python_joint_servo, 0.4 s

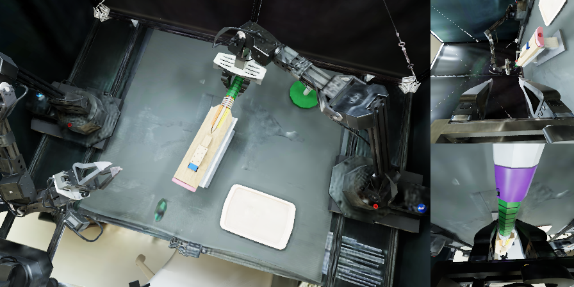R joints -29 38 -32 16 91 70, 182 4 123, -29 1 -96, -15 -99 4, 29. L joints -79 7 39 71 108 -49, -157 240 248, 60 -80 1, 0 -1 -100, 62. Camera -204 -40 936, 24 7 -97, 26 -97 0
right.servo_j([-0.502, 0.656, -0.554, 0.273, 1.580, 1.230])
right.gripper.move(0.029)
left.servo_j([-1.387, 0.115, 0.679, 1.231, 1.894, -0.856])
left.gripper.move(0.062)

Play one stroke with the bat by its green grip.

right.servo_j([-0.499, 0.680, -0.559, 0.288, 1.591, 1.224])
right.gripper.move(0.000)
